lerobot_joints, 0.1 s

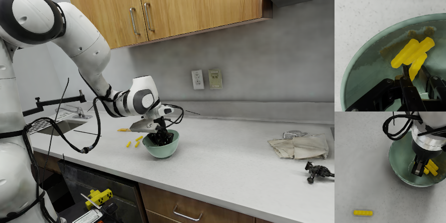R joints -6 10 21 -138 -15 152 7, 497 130 25, 8 -4 -100, -36 93 -7, 21. Camera 118 -556 467, 50 80 -32, 80 -57 -17
{"j1.pos": -6.1, "j2.pos": 10.4, "j3.pos": 20.6, "j4.pos": -138.2, "j5.pos": -15.1, "j6.pos": 151.8, "j7.pos": 6.8, "grip.pos": 24}

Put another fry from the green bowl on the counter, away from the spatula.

{"j1.pos": -6.6, "j2.pos": 12.0, "j3.pos": 20.8, "j4.pos": -137.0, "j5.pos": -14.4, "j6.pos": 151.8, "j7.pos": 5.5, "grip.pos": 26}
